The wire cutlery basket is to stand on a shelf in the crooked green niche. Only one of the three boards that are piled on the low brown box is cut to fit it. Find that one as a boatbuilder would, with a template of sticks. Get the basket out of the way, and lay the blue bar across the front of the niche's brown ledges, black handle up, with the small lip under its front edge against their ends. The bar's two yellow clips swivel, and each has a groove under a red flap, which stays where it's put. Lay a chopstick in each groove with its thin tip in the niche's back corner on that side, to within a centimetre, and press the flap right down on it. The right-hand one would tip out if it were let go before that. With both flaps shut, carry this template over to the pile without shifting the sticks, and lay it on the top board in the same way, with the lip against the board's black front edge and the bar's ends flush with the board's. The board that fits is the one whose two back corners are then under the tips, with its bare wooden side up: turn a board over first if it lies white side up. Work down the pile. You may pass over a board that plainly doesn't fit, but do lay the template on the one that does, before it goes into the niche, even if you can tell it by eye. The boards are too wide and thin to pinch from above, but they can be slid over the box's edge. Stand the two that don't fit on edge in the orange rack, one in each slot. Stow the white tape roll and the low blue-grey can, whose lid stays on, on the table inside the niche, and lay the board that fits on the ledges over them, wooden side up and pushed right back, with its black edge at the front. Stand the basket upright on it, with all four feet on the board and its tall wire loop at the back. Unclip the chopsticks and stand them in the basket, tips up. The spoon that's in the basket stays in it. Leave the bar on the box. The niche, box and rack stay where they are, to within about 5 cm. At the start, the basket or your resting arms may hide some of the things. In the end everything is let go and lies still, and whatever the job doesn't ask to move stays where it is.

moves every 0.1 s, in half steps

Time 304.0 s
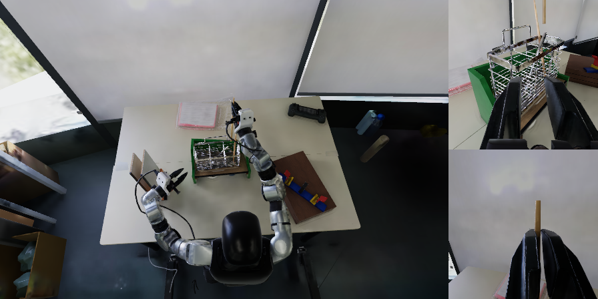C561 R504677399469480593594510533004e541711325 L456732356571501570570499429021e440754291

R478484491511502490497
R484482491510502492497
R488480491508502493497
R490484491506500494497
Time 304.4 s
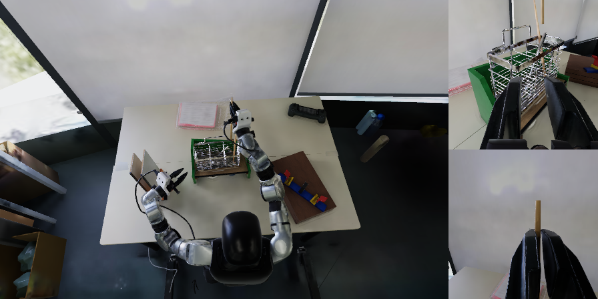C561 R503677399469479593594507533004e540711325 L456732356571501570570499429021e440754291

R490484491505500496497
R490482489507500495497
R490484491505500496497
R490484491505500496497
R491486493505500496497
R491486493505500496497
R491486493505500496497
R491486493505500496497
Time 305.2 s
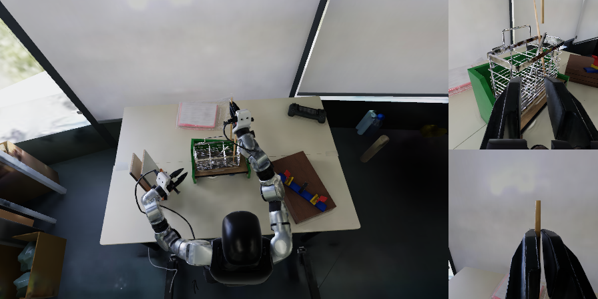C561 R503676399469479593594507533004e540711325 L456732356571501570570499429021e440754291

R491486493505500496497
R494486494505502496497
R494486494505502496497
R494486494505500496497
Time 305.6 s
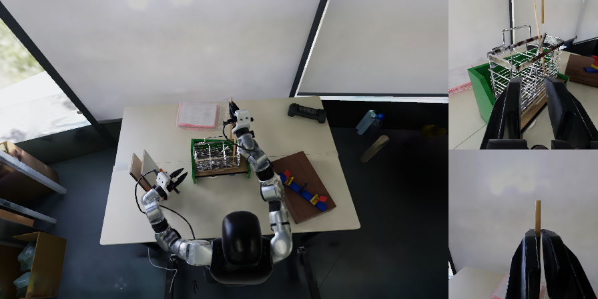C561 R502676399469479593594507533004e540710325 L456732356571501570570499429021e440754291

R494486494
R495486493
R495486493
R495486493
R495486493
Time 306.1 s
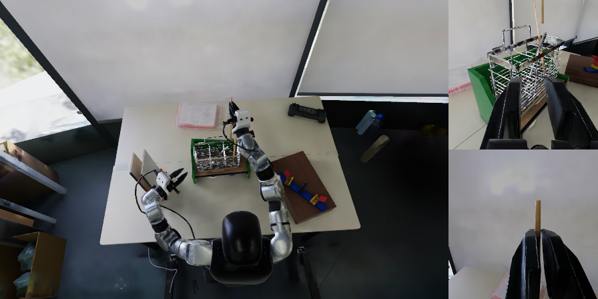C561 R502676399469479593594506533004e540710325 L456732356571501570570499429021e440754291

R495486493
R495490493
R497494497
R499496498
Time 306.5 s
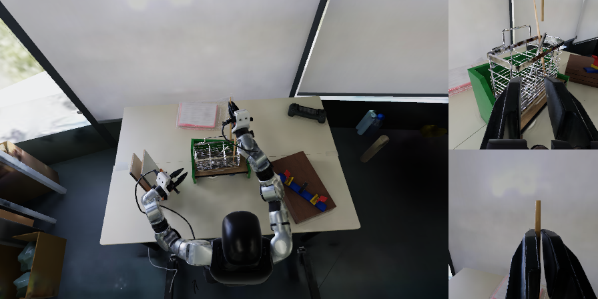C561 R502675398468477592594505534004e540710325 L456732356571501570570499429021e440754291

hold
hold
R502516506501502504497
R503532509503504509497
R502550506503502508497
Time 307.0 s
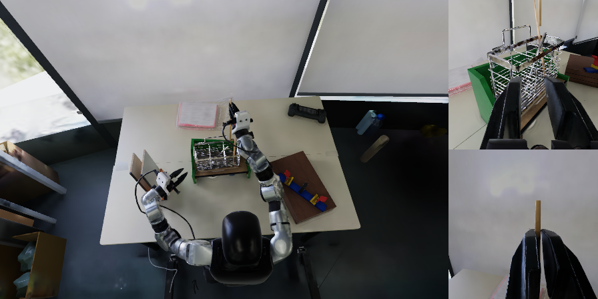C561 R502679399470476592594507532004e540714326 L456732356571501570570499429021e440754291

R499554496
R496554489
R495552487
R497560486
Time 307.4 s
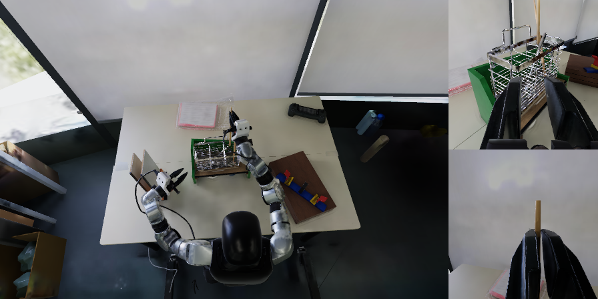C561 R503691399470476593594507532004e543725326 L456732356571501570570499429021e440754291

R495568485
R493544487
R493538487
R497544491
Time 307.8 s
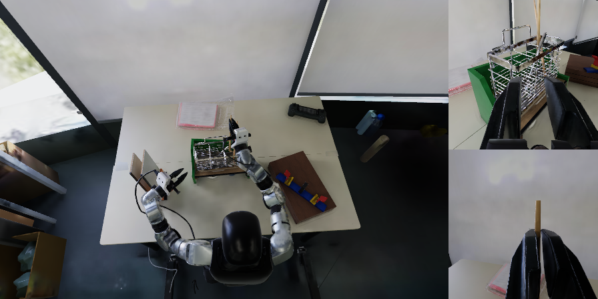C561 R502701397470476592594507532004e545733325 L456732356571501570570499429021e440754291

R497554491
R497528492
R497520492
R499522496
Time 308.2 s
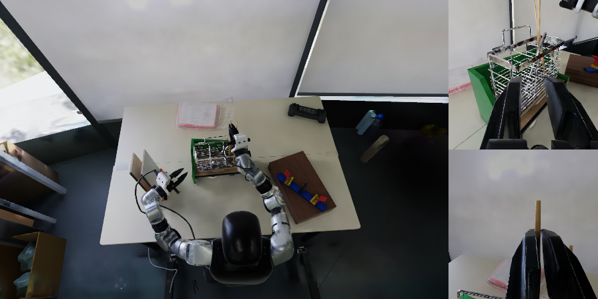C561 R502708396470475592594507532004e546738324 L456732356571501570570499429021e440754291

R499526496
R499522496
R499518496
R499516496
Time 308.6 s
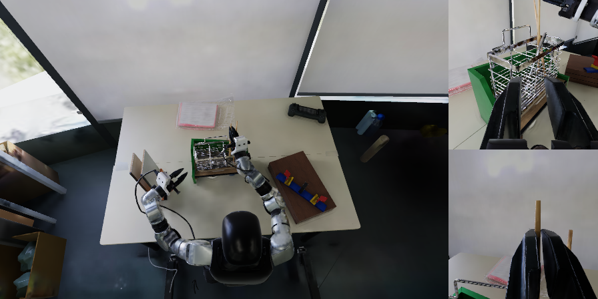C561 R502712396471475592595507532004e546741323 L456732356571501570570499429021e440754291

R499516496
R499516496
R499514496
R497508497
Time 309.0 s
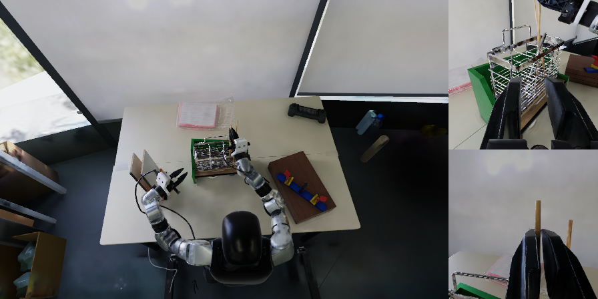C561 R502715395471475592595507532004e546743322 L456732356571501570570499429021e440754291

R497504497
hold
hold
hold
R500508500
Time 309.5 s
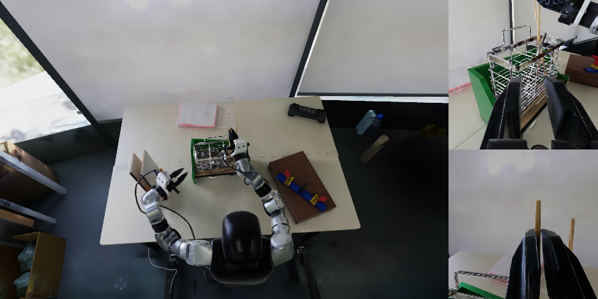C561 R502715395471475592594507532004e546743322 L456732356571501570570499429021e440754291

R502512499
R500510500501500502521
R500506500500500500521
R498502501500500500514
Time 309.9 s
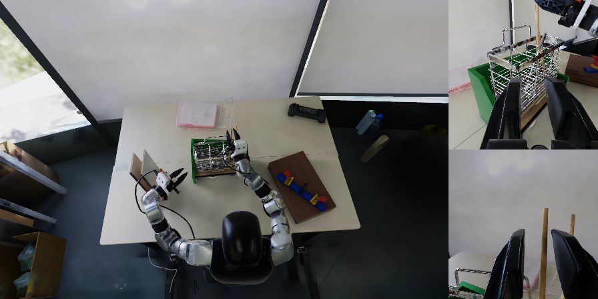C561 R502716395471474592594508532023e546744321 L456732356571501570570499429021e440754291

R501504502
R503504501
R501504502
R501504502
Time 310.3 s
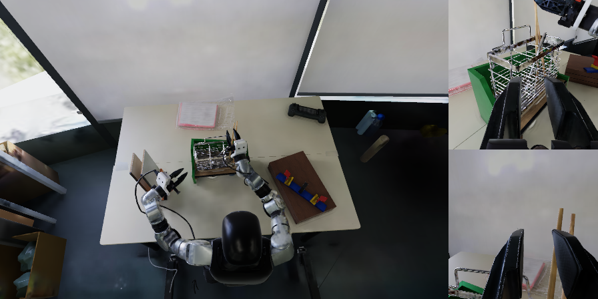C561 R502716395471474592594508532024e547744321 L456732356571501570570499429021e440754291

R510500473
R518498445
R512494449
R508492444
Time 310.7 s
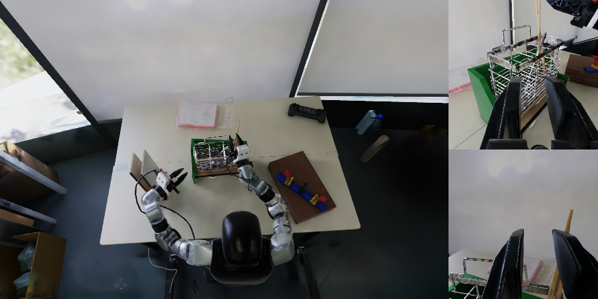C561 R504715388471474592595506532024e551747319 L456732356571501570570499429021e440754291

R516496437
R514498450
R513506448498496501500
R522522443497494499500
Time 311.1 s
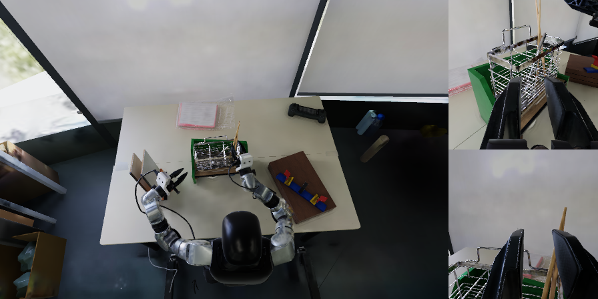C561 R507716378470474592594506533024e556751315 L456732356571501570570499429021e440754291

R518520455497494499500
R513528459499490498516
R516546460497488497516
R519554459499488496508
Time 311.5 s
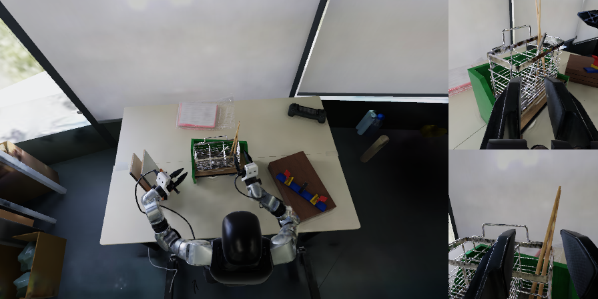C561 R511724370464477591593504537039e563755308 L456732356571501570570499429021e440754291

R514548457501486497511
R516550456501486497511
R515548459501488496505
R509526471503492497500
